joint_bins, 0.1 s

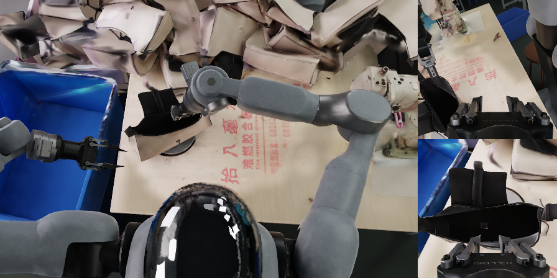R joints 15 70 -58 103 158 -34 68, 404 105 211, 9 32 -94, 46 -85 -24, 30. L joints 55 27 23 -117 -45 -43 43, 248 250 254, 6 -82 -57, -95 13 -28, 41. Camera -2 1 1238, 32 0 -95, 6 -100 2

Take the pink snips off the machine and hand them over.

116 90 128 152 92 124 96 79 128 128 128 128 128 128 128 104
